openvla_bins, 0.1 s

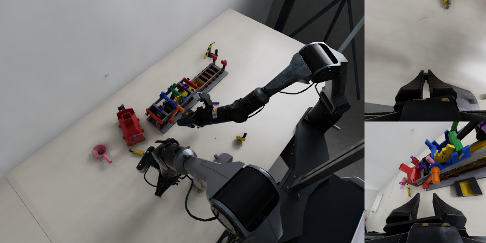R 2 0 850, -85 16 50, 49 -12 86, 32. L -38 191 749, -1 51 86, 45 -77 46, 11. Camera 797, 0 -52 -85

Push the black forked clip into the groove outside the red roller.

128 128 128 128 128 128 82 128 128 128 128 128 128 0
